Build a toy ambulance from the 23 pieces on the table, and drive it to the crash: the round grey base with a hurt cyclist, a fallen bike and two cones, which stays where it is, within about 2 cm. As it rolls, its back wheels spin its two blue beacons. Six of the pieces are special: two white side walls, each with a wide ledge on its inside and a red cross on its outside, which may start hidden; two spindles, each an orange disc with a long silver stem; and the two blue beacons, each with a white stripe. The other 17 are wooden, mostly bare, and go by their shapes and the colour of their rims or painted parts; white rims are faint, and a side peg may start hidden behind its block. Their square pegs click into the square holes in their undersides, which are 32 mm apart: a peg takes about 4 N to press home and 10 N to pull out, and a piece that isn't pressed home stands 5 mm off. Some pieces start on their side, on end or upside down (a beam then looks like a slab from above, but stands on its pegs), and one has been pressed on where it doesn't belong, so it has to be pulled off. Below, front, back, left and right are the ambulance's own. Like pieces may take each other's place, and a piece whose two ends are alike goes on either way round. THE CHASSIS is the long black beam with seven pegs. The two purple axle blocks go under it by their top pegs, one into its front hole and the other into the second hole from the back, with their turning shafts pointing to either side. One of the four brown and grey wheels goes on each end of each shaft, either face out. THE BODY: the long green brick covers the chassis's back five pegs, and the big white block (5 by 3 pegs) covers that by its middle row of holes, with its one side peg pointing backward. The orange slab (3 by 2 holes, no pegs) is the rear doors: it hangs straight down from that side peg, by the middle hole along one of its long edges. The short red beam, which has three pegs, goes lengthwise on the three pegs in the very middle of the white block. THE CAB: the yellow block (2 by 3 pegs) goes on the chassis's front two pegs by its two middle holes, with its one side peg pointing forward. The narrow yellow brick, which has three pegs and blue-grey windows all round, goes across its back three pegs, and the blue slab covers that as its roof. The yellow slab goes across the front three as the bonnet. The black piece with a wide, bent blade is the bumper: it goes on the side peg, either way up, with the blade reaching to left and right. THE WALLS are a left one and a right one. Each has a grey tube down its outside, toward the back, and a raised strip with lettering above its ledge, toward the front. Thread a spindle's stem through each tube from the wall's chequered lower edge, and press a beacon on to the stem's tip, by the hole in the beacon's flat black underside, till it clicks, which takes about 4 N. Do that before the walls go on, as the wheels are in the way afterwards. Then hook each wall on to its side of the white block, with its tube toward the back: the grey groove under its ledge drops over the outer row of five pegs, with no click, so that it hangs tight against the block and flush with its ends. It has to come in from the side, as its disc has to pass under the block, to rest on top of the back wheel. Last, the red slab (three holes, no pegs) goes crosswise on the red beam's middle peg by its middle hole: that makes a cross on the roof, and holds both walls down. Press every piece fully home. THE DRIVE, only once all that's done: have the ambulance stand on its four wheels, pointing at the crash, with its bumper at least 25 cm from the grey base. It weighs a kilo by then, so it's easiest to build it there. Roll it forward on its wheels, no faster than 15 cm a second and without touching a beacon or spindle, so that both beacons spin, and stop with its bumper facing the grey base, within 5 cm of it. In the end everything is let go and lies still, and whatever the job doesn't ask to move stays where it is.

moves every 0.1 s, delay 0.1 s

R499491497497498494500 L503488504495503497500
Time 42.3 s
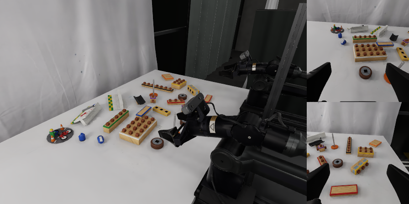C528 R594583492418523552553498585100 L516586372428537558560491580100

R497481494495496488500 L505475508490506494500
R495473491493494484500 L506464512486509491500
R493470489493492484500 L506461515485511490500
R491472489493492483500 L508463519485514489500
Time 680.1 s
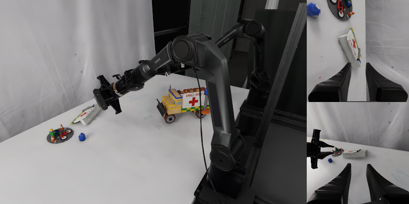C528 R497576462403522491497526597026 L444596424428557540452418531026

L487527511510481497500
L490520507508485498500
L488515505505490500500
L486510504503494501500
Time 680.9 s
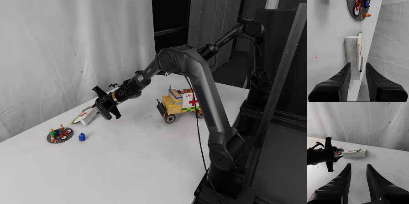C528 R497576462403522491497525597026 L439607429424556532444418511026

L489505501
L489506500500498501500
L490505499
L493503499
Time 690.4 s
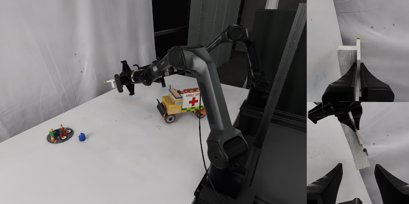C528 R491588484402522498480418553055 L459586468434531568479405523005

R496504517524496502500 L498501499
R496504516524496502500
R491503511518497502500
R487501507511498502500
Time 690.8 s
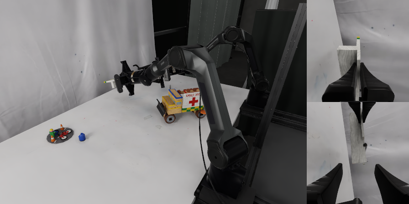C528 R490590489402522499478407530055 L459586468434531568479405523005

R486499503505499502500
R488500502
R490501501
R491501500501500500500
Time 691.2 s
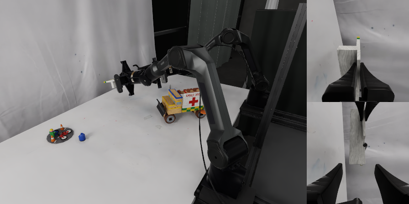C528 R486590490402520498480405525055 L459586468434531568479405523005

R491502499
R490502499502500499500
R493501499
R496501499
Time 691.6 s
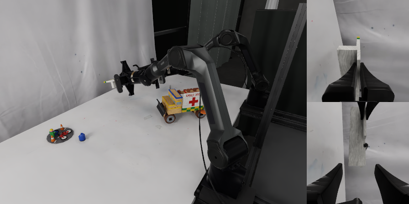C528 R483591490402520499480405523055 L459586468434531568479405523005

hold
hold
hold
hold
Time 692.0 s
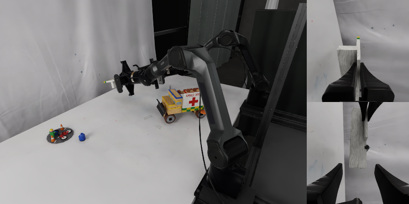C528 R483591490402521498480405522055 L459586468434531568479405523005

R493501501
R486502501
R483504501
R484504501
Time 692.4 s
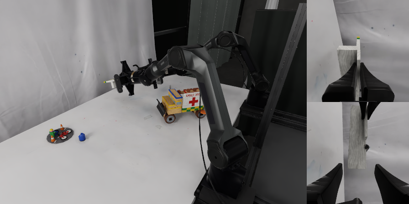C528 R480592491402520499480405522055 L459586468434531568479405523005

R487504500498500500500
R492502499
R493502499
R493501499
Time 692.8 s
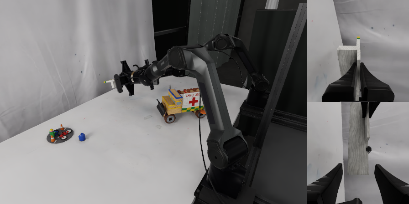C528 R476593490402520499480405524055 L459586468434531568479405523005

R492501499
R492501499
R491502498
R494501498
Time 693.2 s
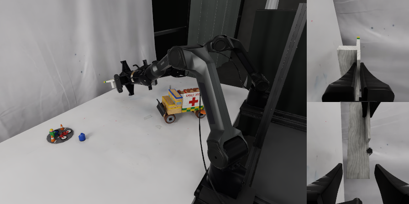C528 R473593491402520499480405524055 L459586468434531568479405523005

R497501499
hold
hold
R500500499500500500460
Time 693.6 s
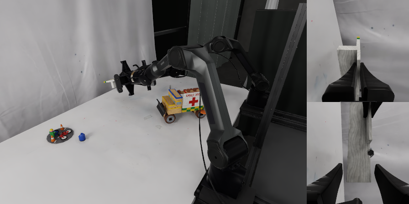C528 R472594490402520499480405524055 L459586468434531568479405523005

R500500499499500500460
R500500499500500500460
R500500499500500500463
R500500500500500500463
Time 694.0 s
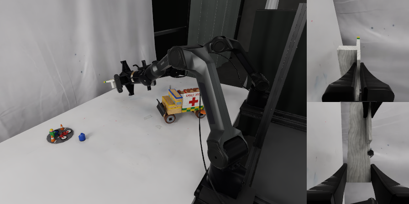C528 R472594490402520499480405524038 L459586468434531568479405523005

R500500500500500500463
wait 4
L500500500500500500521
L500500500500500500521
L501500500500500500515
R500496499 L501502499
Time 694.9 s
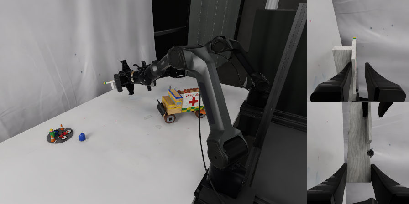C528 R472595490402522499479405524038 L459585468433530568479405522024

R500495499 L501502499
R500495499 L501502499
R500496499 L501502499
R500496499 L510499491
R500496499 L518496482
R500496500 L524493479496504499500
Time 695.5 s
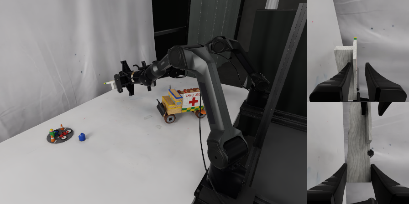C528 R472595490402522499479405524038 L460586464433532567478405523024

R500497500 L525490481494507500500
R500497500 L519497488488511500517
R500498500 L513509492483513498517
L505519490479513497509
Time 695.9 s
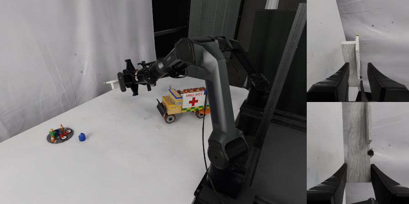C528 R472595490402521499479405524038 L466584460438536569480407531036

L500523486478512498500
L495521483477510499500
L493520480476509500500
L490521476475506501500
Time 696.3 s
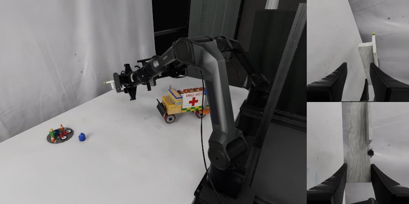C528 R472594490402521499479405524038 L465591454448555565484419556041

L487524471474502501500
L482525466474499502500
L479526462474498502500
L485520472482498500500
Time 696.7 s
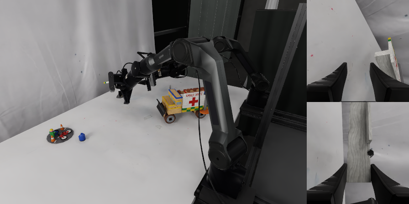C528 R472594490402521499479405524038 L460596445447569550487436576041

L485518470483497501500
L483516467481497502500
L484514471484497502500
L482513467483496502500
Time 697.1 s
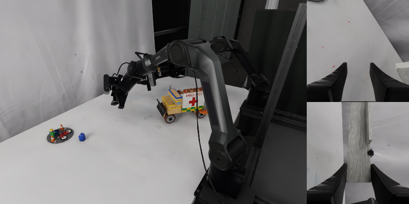C528 R472594490402521499479405524038 L456600438445575538488448584041

L480513464482495502500
L483511468484495502500
L481510464483494503500
L480509461482493504500
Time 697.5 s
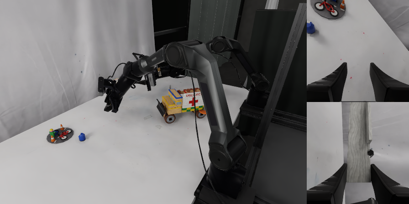C528 R472594490402521499479405524038 L449603427442578522486463592041

L482507465484494503500
L481506462484493504500
L480505460483493505500
L482504464484493504500
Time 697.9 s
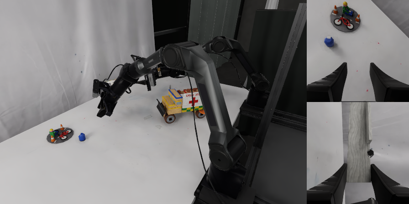C528 R472594490402521499479405524038 L444604419438578509483475595041

L482503463484492504500
L483502463484492504500
L484502465485493505500
L488501472488494504500
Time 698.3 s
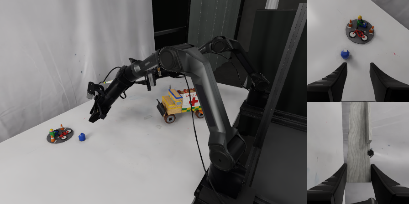C528 R472594490402521499479405524038 L438604408433574492479491597041

L490506480492495503500
L491510486495496502500
L492513489496497501500
L493512491497497501500
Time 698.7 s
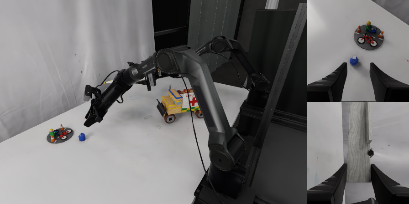C528 R472594490402521499479405524038 L436606404432572487477496597041

L493509493498498501500
L493508495
L493507495
L494508495498498501500
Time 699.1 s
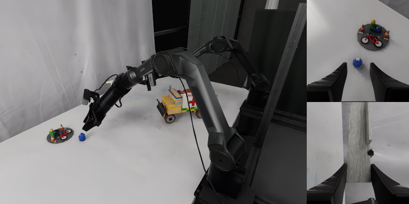C528 R472594490402521499479405524038 L435610402432572485475498597041

L495507496
L496504497
L497502497
L497500497
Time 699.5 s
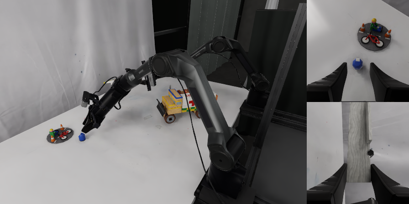C528 R472594490402521499479405524038 L434611402432572484475498597041

L497500498
L498500498
L498500497
L499501497
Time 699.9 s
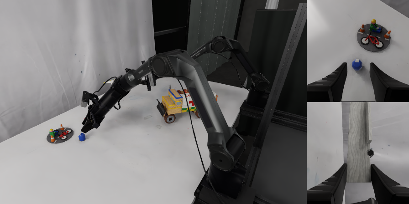C528 R472594490402521499479405524038 L433611402432571484475498597041

L500500498
L500500498
L501500498
hold
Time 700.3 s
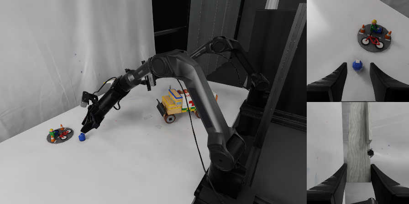C528 R472594490402521499479405524038 L433611402432571484475498597041

hold
hold
L498507499
L495514498
L494518498
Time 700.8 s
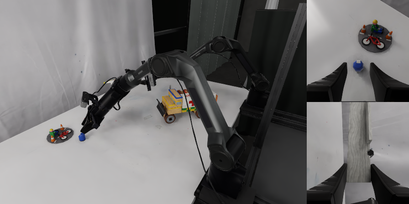C528 R472594490402521499479405524038 L433612401432571483474499597041

L493517499
L494514502
L495508504
L496506504
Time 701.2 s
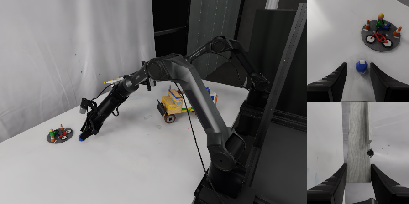C528 R472594490402521499479405524038 L432618399432571481473500596041

L495506504
L495507503
L495508503
L495508503
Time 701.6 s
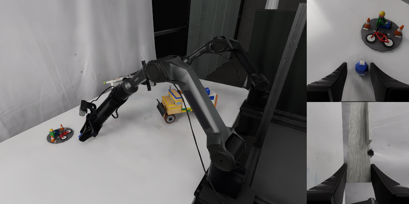C528 R472594490402521499479405524038 L430620399432571481473500596041

L496505504
L497503504
L498501504
L498500505
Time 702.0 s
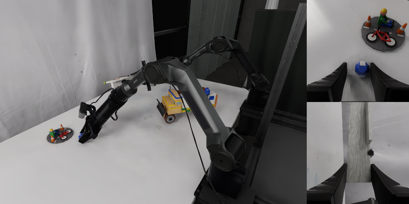C528 R472594490402521499479405524038 L430622399432571481473500596041

L498500504
L499500504
L499500503
L500500502
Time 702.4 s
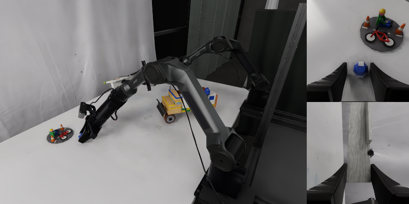C528 R472594490402521499479405524038 L430622400432571483474499597041

hold
hold
L500500500500500500460
L500500500500500500460
